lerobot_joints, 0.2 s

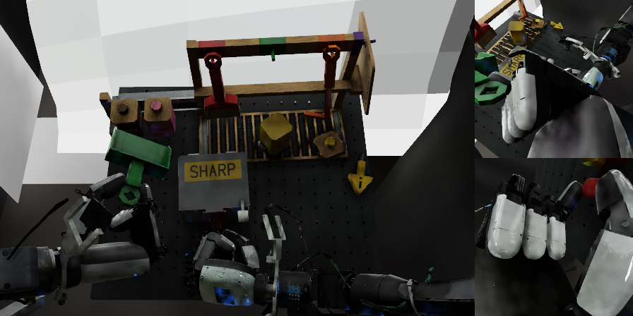R joints -47 -79 58 -39 42 -122, 373 34 33, 40 24 -88, 20 -96 -16, 17, tips 52 100 73, 53 58 77, 28 80 14, 41 79 -2, 54 79 -14. L joints 14 -26 40 -63 44 -107, 402 145 229, 87 -1 -48, -25 -87 -43, 18, tips 39 -95 72, 39 -51 74, 23 -73 15, 37 -72 0, 53 -72 -12. Camera 147 -12 851, 43 0 -90, -4 -100 -2
{"right_j1.pos": -47.0, "right_j2.pos": -79.1, "right_j3.pos": 57.7, "right_j4.pos": -39.2, "right_j5.pos": 41.8, "right_j6.pos": -122.4, "right_grip.pos": 17, "right_thumb_x.pos": 51.9, "right_thumb_y.pos": 100.0, "right_thumb_z.pos": 72.6, "right_index_x.pos": 53.2, "right_index_y.pos": 58.0, "right_index_z.pos": 76.7, "right_middle_x.pos": 27.5, "right_middle_y.pos": 79.9, "right_middle_z.pos": 14.2, "right_ring_x.pos": 40.7, "right_ring_y.pos": 78.9, "right_ring_z.pos": -1.7, "right_little_x.pos": 54.2, "right_little_y.pos": 78.8, "right_little_z.pos": -14.0, "left_j1.pos": 14.0, "left_j2.pos": -25.6, "left_j3.pos": 39.7, "left_j4.pos": -62.9, "left_j5.pos": 44.4, "left_j6.pos": -107.4, "left_grip.pos": 18, "left_thumb_x.pos": 39.4, "left_thumb_y.pos": -95.0, "left_thumb_z.pos": 72.4, "left_index_x.pos": 38.6, "left_index_y.pos": -50.8, "left_index_z.pos": 74.4, "left_middle_x.pos": 23.3, "left_middle_y.pos": -72.7, "left_middle_z.pos": 15.0, "left_ring_x.pos": 37.5, "left_ring_y.pos": -72.4, "left_ring_z.pos": 0.4, "left_little_x.pos": 52.5, "left_little_y.pos": -72.2, "left_little_z.pos": -12.1}

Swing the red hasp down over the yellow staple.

{"right_j1.pos": -47.0, "right_j2.pos": -80.3, "right_j3.pos": 60.1, "right_j4.pos": -40.2, "right_j5.pos": 42.9, "right_j6.pos": -121.0, "right_grip.pos": 0, "right_thumb_x.pos": 51.9, "right_thumb_y.pos": 100.1, "right_thumb_z.pos": 72.6, "right_index_x.pos": 53.2, "right_index_y.pos": 58.0, "right_index_z.pos": 76.7, "right_middle_x.pos": 27.6, "right_middle_y.pos": 79.9, "right_middle_z.pos": 14.2, "right_ring_x.pos": 40.7, "right_ring_y.pos": 78.9, "right_ring_z.pos": -1.7, "right_little_x.pos": 54.2, "right_little_y.pos": 78.8, "right_little_z.pos": -14.0, "left_j1.pos": 14.0, "left_j2.pos": -25.6, "left_j3.pos": 39.7, "left_j4.pos": -62.9, "left_j5.pos": 44.4, "left_j6.pos": -107.4, "left_grip.pos": 0, "left_thumb_x.pos": 39.5, "left_thumb_y.pos": -95.3, "left_thumb_z.pos": 72.4, "left_index_x.pos": 38.7, "left_index_y.pos": -50.5, "left_index_z.pos": 74.5, "left_middle_x.pos": 23.3, "left_middle_y.pos": -72.7, "left_middle_z.pos": 15.0, "left_ring_x.pos": 37.5, "left_ring_y.pos": -72.4, "left_ring_z.pos": 0.4, "left_little_x.pos": 52.6, "left_little_y.pos": -72.2, "left_little_z.pos": -12.1}
